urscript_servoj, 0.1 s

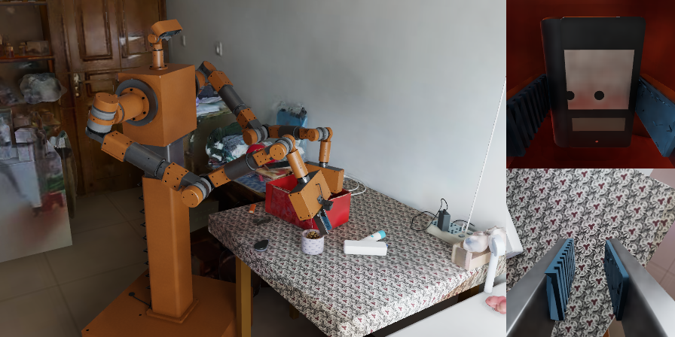R joints 156 -90 -83 -55 -3 96 4, 720 -295 175, 43 4 -90, -13 -99 -10, 21. L joints -139 -109 113 -49 -11 100 75, 606 131 55, -3 -8 -100, -96 27 1, 58. Camera 995 -1672 873, -33 88 -34, 94 35 0
servoj([2.7291, -1.5774, -1.4485, -0.9593, -0.0525, 1.6755, 0.0715]) # right
rq_move(194) # right
servoj([-2.4315, -1.9080, 1.9702, -0.8512, -0.1865, 1.7399, 1.3084]) # left
rq_move(87) # left

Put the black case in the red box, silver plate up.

servoj([2.7483, -1.5748, -1.4449, -0.9354, -0.0537, 1.6811, 0.0704]) # right
servoj([-2.4149, -1.9047, 1.9738, -0.8698, -0.1831, 1.7320, 1.3147]) # left
rq_move(107) # left
